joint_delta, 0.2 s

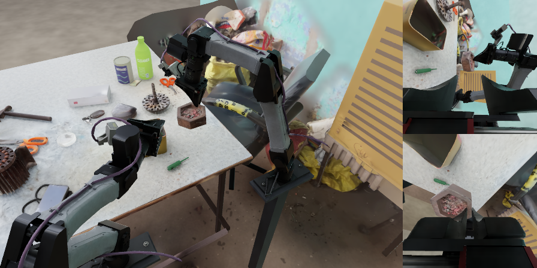R joints 30 110 118 -85 -1 -2, 315 -124 207, 18 13 -98, 53 -85 -1, 12. L joints -49 47 25 13 -13 -80, 222 62 224, 80 -58 -16, 1 -25 97, 62. Camera -426 276 829, 64 -36 -68, -49 -87 0

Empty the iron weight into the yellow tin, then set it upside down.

R514493534490512544488 L420583449660383435499
